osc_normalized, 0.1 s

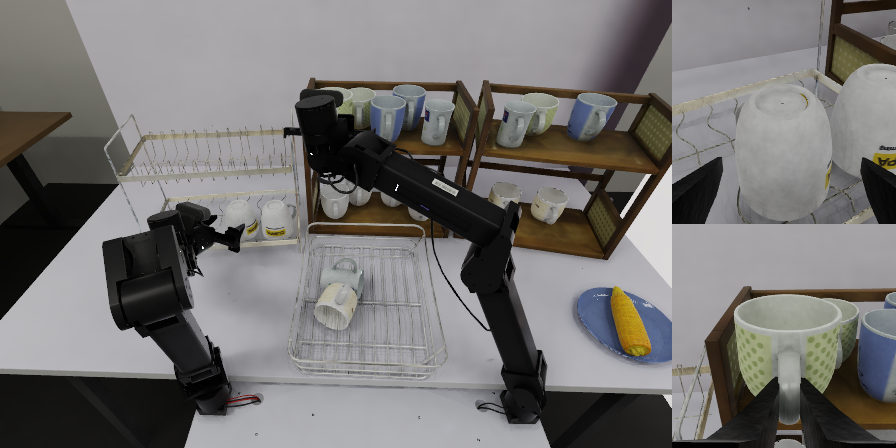R 382 76 387, 100 -2 -9, -3 -100 -2, 13. L 367 340 119, 90 -36 -25, -38 -93 -2, 87. Camera -322 50 704, 76 2 -65, 2 -100 0

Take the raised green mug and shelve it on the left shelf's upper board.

[0.000, 0.000, 0.000, 0.000, 0.000, 0.000, 1.00, 0.001, -0.003, 0.010, 0.015, -0.006, -0.004, -1.00]
